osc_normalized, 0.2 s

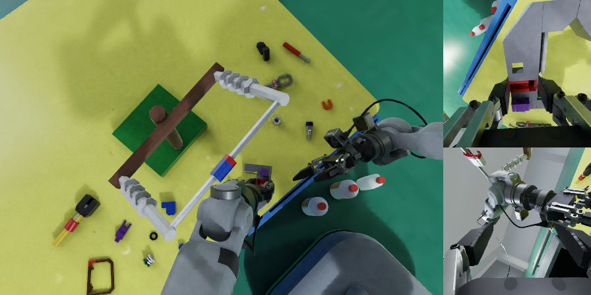R 389 -98 201, 25 93 26, 31 18 -93, 84. L 448 -46 65, 0 -49 -87, 72 60 -34, 34. Camera 463 91 957, 14 -13 -98, -67 -74 0

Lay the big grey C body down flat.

[0.000, 0.000, 0.000, 0.000, 0.000, 0.000, -0.68, 0.001, 0.002, -0.029, 0.064, -0.081, -0.196, 1.00]
